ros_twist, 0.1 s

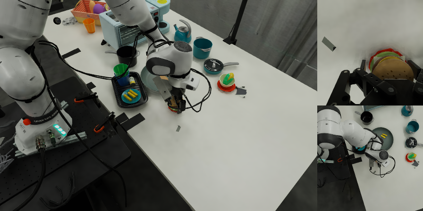R 498 -214 6, -3 -1 -100, 29 96 -2, 88. Camera 44 -638 791, 39 48 -78, 78 -63 0

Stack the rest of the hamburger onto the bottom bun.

twist: {linear: {x: 0.000, y: 0.000, z: 0.000}, angular: {x: 0.00, y: 0.00, z: 0.00}}
gripper: {position: 0.088}
